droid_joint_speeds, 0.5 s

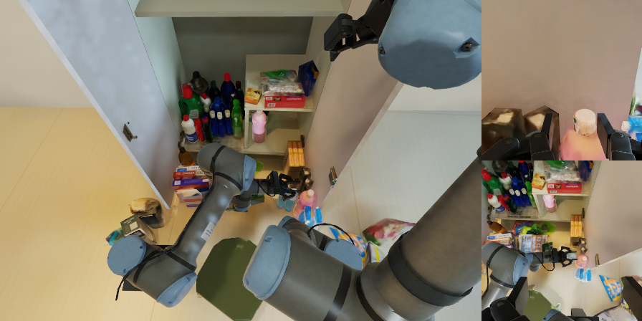R joints 61 -115 50 -49 -76 -28, 251 -237 1168, 47 2 -88, 3 -100 -1, 88. L joints -118 -176 -88 63 36 16, 416 -290 304, 11 -97 -20, -99 -11 -1, 44. Camera -169 -44 1474, 53 3 -85, 3 -100 -2

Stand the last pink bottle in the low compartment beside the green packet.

[0.00, 0.00, 0.00, 0.00, 0.00, 0.00, 0.00, 0.00, -0.01, 0.01, -0.02, -0.02, 0.01, 0.50]
